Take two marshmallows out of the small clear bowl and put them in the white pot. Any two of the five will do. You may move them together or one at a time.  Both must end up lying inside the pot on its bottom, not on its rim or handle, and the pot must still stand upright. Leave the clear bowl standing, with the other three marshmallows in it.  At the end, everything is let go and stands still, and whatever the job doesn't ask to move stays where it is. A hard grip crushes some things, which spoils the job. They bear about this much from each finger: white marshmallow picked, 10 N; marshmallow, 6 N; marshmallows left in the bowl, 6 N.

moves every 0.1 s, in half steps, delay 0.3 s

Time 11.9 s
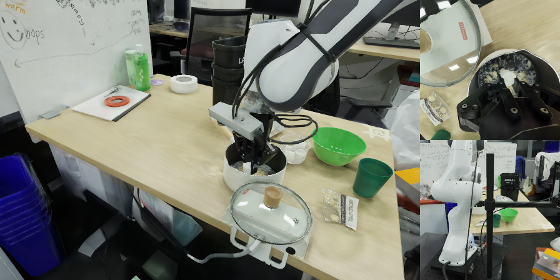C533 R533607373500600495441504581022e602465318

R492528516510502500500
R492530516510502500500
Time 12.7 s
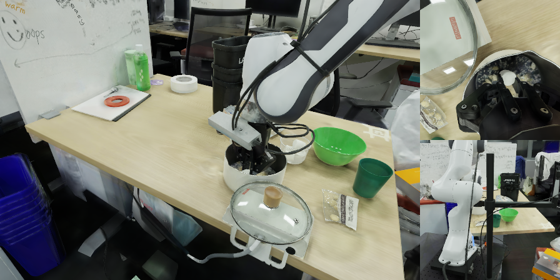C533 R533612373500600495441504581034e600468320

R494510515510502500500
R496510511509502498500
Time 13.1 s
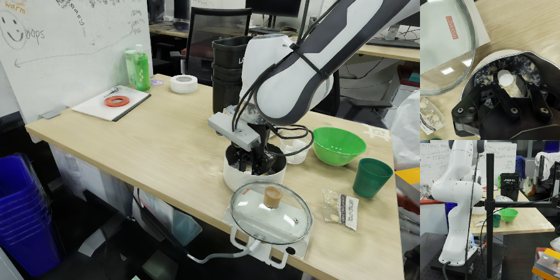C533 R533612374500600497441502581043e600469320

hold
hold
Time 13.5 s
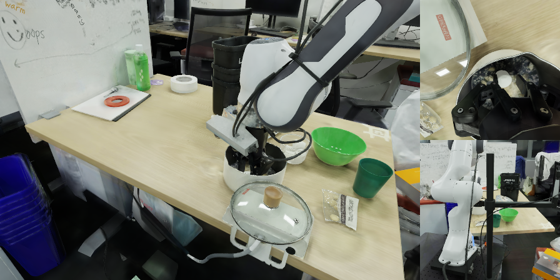C533 R532614375500600500442500581043e598470319

hold
R500476497
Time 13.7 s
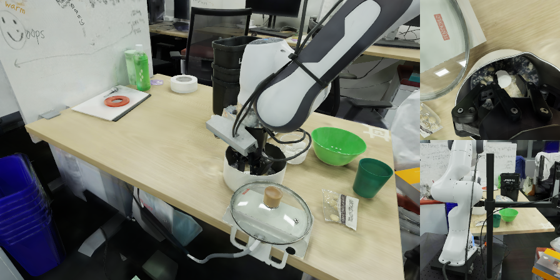C533 R532614375500600500442500581043e598470319

R500454497
R502416496498510501500
R505384493497520500500
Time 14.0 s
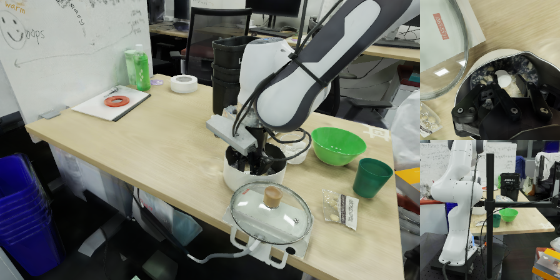C533 R532613376500600500442500582043e598470319

R527364499496528498491
R546354507495532497491
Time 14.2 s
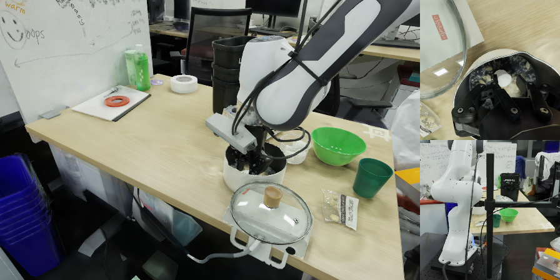C533 R531611377499600501443498582043e599468319

R570390518493532498493
R587430526492530499500
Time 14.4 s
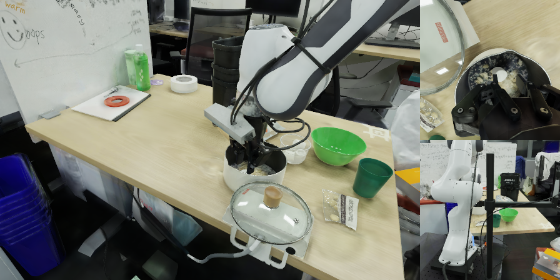C533 R530603378499600503447497585041e601465316

R595468527492528499500
R598492530490526500500
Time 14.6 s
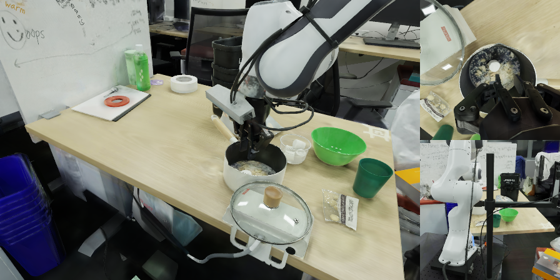C533 R533593382500600503454497589034e605461314

R595500530490526500500
R589498529491524502500
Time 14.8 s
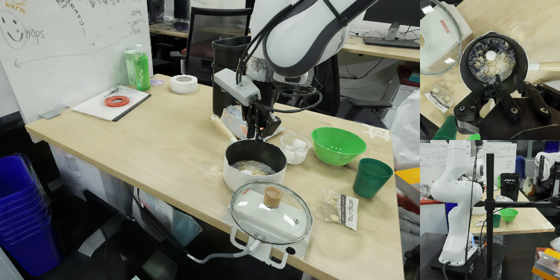C533 R539589386500600504460497592034e608459313

R586496531492524503500
R582494532492524503500
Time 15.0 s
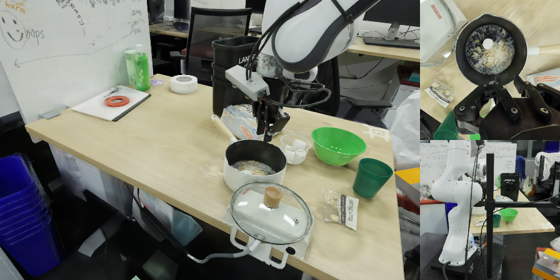C533 R546590390501600503466498594034e609458314

R578494530494522505500
R556494517494516505500
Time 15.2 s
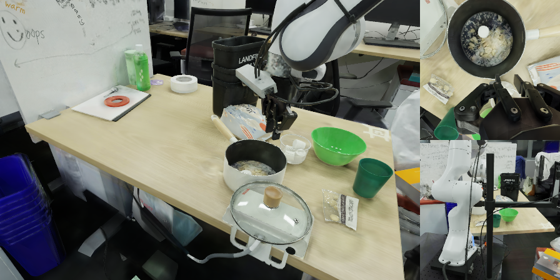C533 R553590395502600502472498596034e611458315

R547496511494516505500
R538496506494516505500
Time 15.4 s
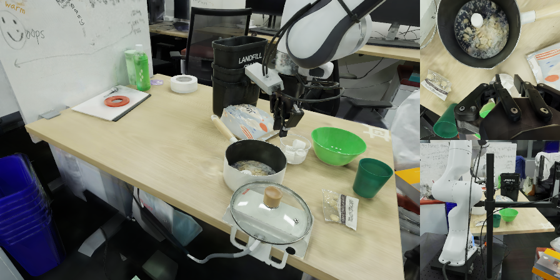C533 R559590399502600502478498597034e612458316

R535496506494516505500
R534498504495514504500
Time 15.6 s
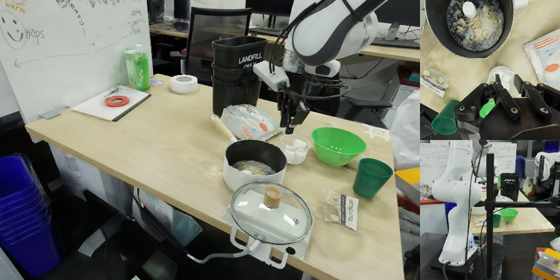C533 R563590402502600502482498598034e613458317

R527498502495512504500
R522498498494514505500
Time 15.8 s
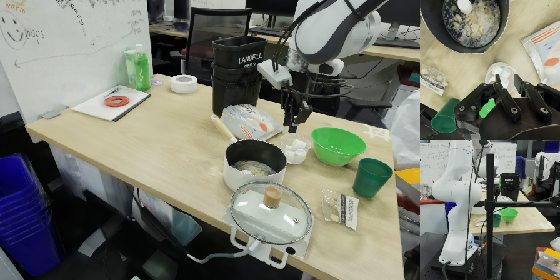C533 R566590404502600502485498599034e614458318

R518500496494514505500
R515500496494514505500
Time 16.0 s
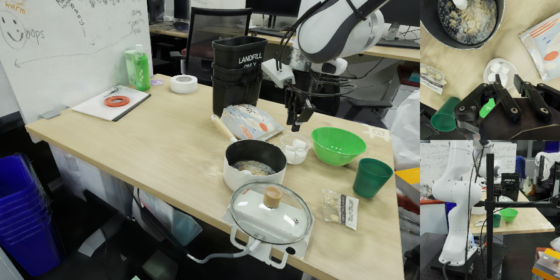C533 R568590405502600502488498599034e615458318

R515500496494514505500
R513500497494514505500
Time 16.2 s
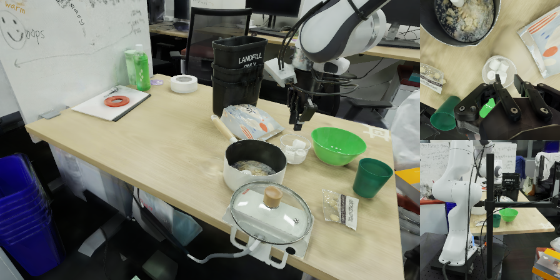C533 R570590406502600502491498600034e615458318

R512500496494514505500
R508500494495510504500
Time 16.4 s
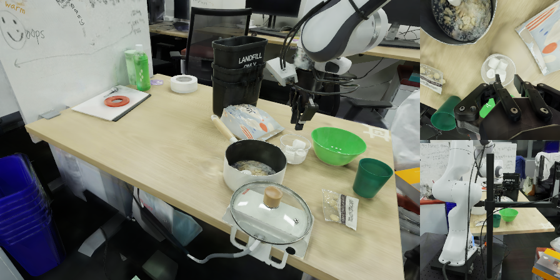C533 R571590407502600502493498600034e615458318

R501502492495506504500
R499502488495504504500
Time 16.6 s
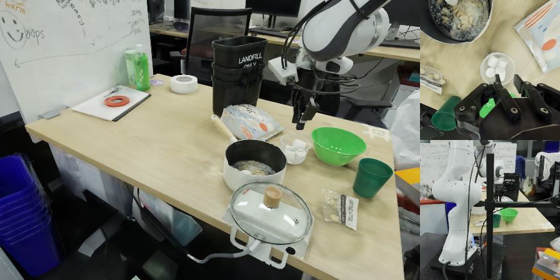C533 R572590407502600502496498600034e616458319

R497502490495504504500
R497502490495504504500
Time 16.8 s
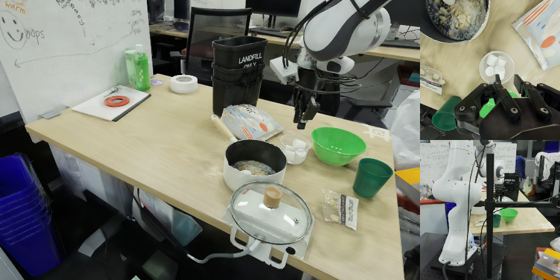C533 R573590408502600502498498600034e616458319

R497500490495502504500
R497500490495502504500
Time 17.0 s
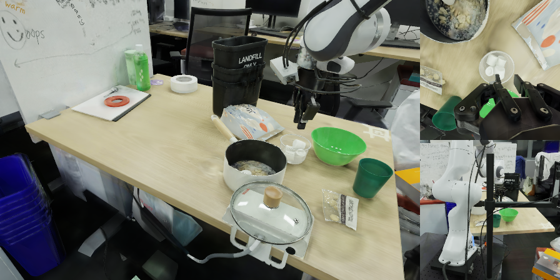C533 R573590408502600502498498600034e616458319

R500500490
R500500490
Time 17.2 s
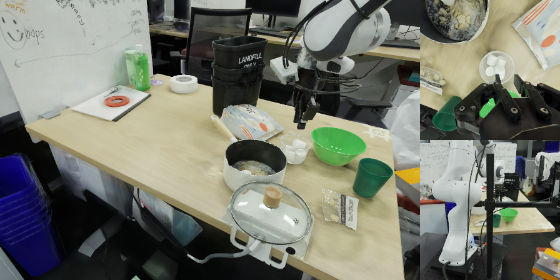C533 R573590408501600502499498600034e616458319

R501500492
R502498493
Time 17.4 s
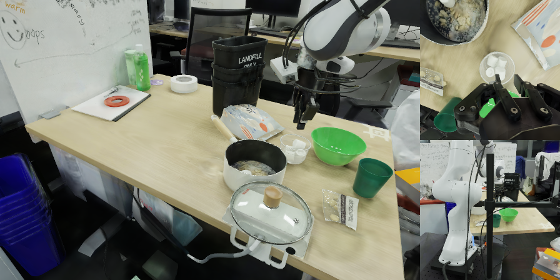C533 R572590407500600501500499600034e616458319

R502498496
R500498497
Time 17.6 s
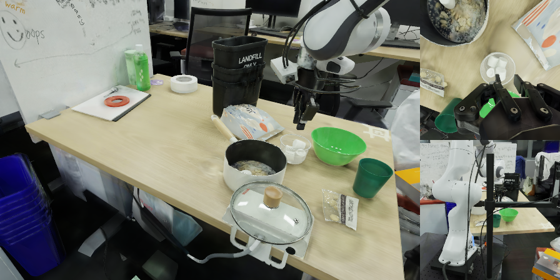C533 R572590407500600501501499600034e616458319

hold
hold
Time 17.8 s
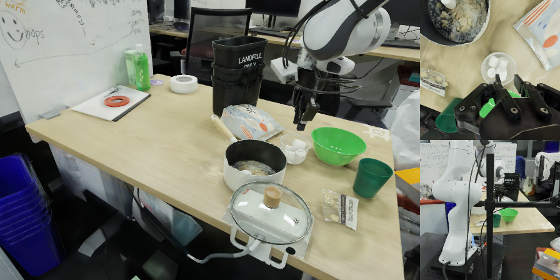C533 R572591407500600500500500600034e616458319

hold
hold
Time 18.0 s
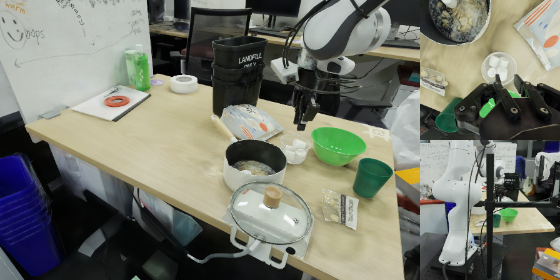C533 R572591406500600500500500600034e616458319

hold
hold
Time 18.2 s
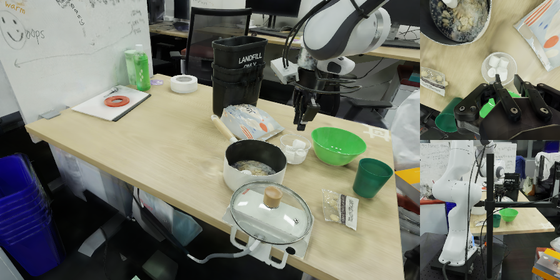C533 R572590406500600500499500600034e616458319

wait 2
R501516502500496500500
R499534506500492500500
R505562506500492500500
R507588509
R507596512
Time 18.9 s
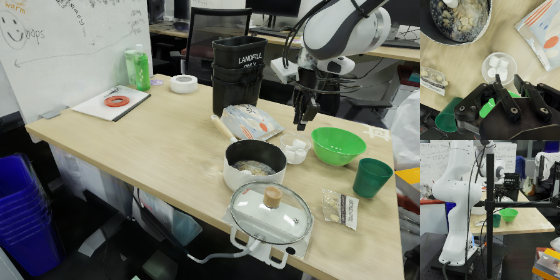C533 R572591406500600500498500600034e616459319

R506594513
R501574514
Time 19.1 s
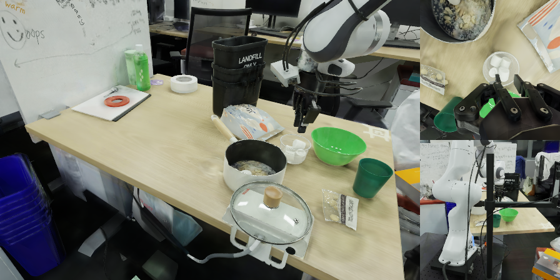C533 R573594405500600498496502600034e615460321

R497554512
R494534512
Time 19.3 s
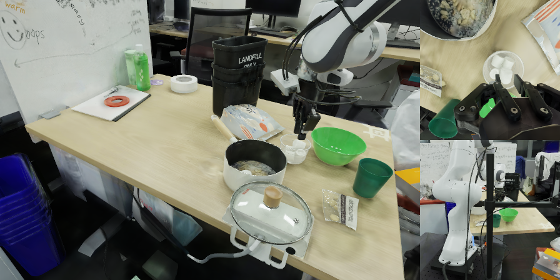C533 R575601405501600498496502600034e614462323

R494524512
R494518512504500502488
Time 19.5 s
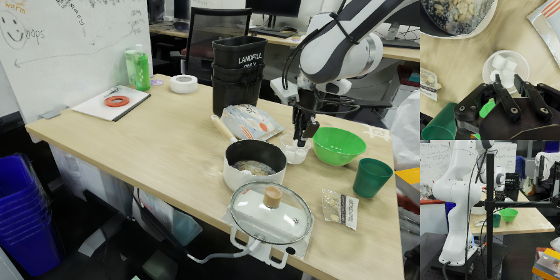C533 R575605405501600497496503600034e613464325

R494518512504500502488
R496518511504500502490
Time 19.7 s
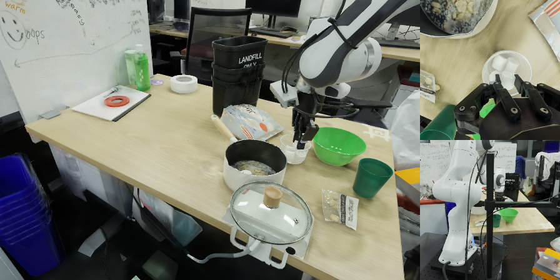C533 R575606405501600498496503600034e613465325

R496518511
R497516512
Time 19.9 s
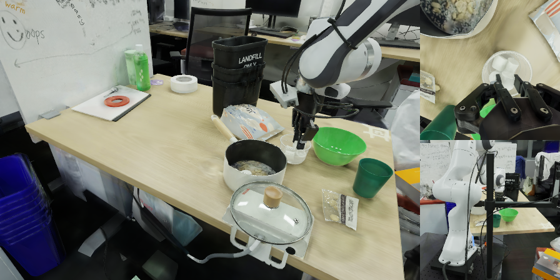C533 R575606405501600497496503600022e613465325

R497516512
R496516511
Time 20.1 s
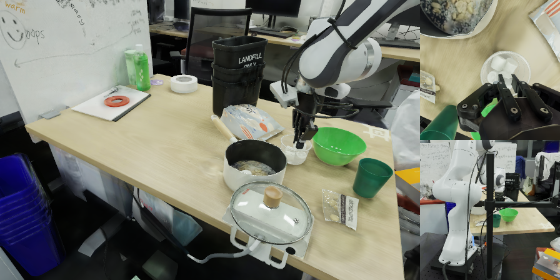C533 R575606405501600497496503600022e613465325

R496512508
R496508508
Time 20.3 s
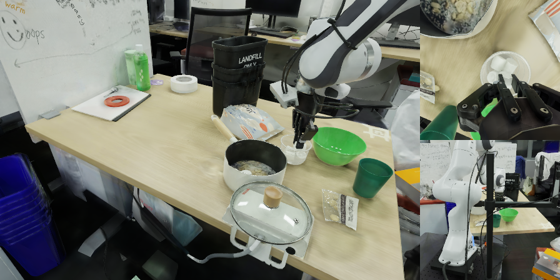C533 R575607405500600498496502600022e613465326

R497502505
R497484505
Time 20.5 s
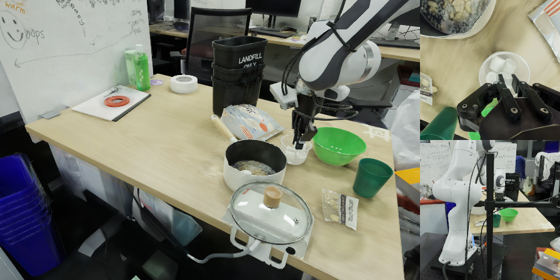C533 R575608406500600499496501600022e612466326

R495466504
R494438502
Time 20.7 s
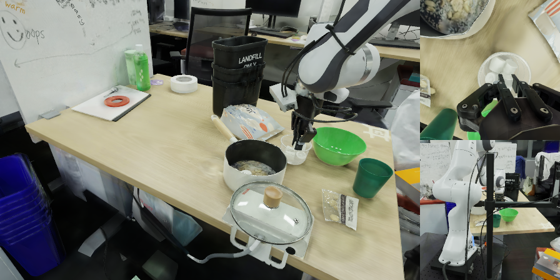C533 R575609406500600499496501600022e612466326

R493412498
R494374489
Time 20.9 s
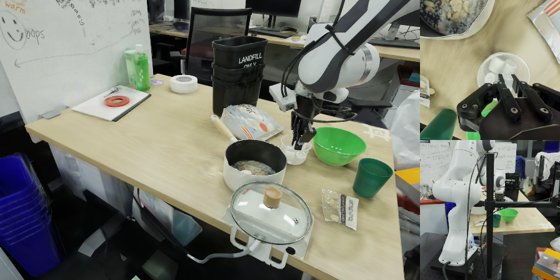C533 R574608407500600500496500600022e612466326

R494346482
R500374480
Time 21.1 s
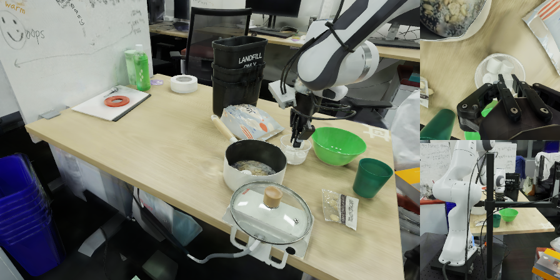C533 R573605408499600501496499600022e613465325

R505414478498500494500
R513460477497502492500
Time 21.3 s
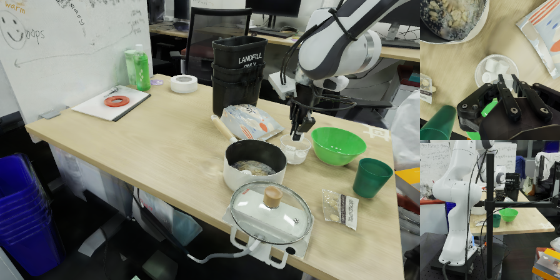C533 R572596409498600501496499600022e615461322

R517488476497502492500
R518498478495502491500
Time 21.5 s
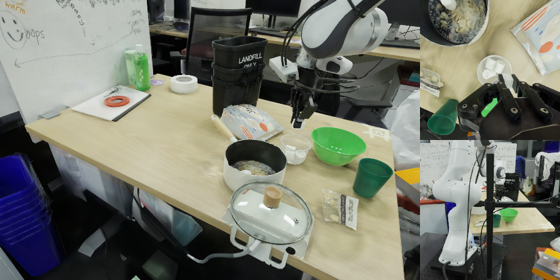C533 R570587409496600501495499600022e617458319

R517496479497502492500
R513492484498502491500
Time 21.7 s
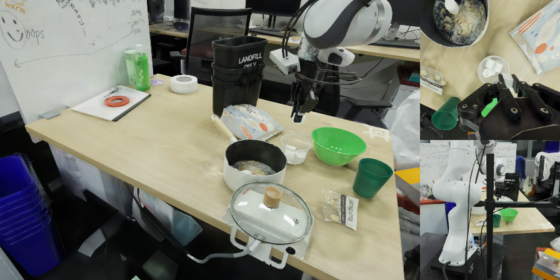C533 R570586409496600501495499600022e617457318

R510490490501502494500
R507490492
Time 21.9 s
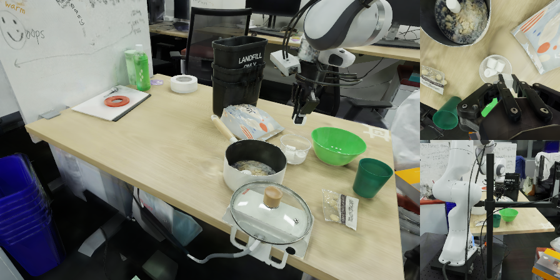C533 R571587407497600500495500600022e617457318

R505492496
R503494498
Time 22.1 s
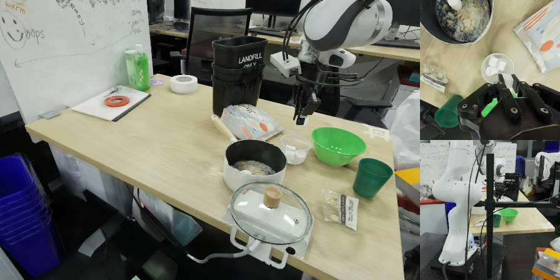C533 R572587407500600500495500600022e617457318

hold
hold
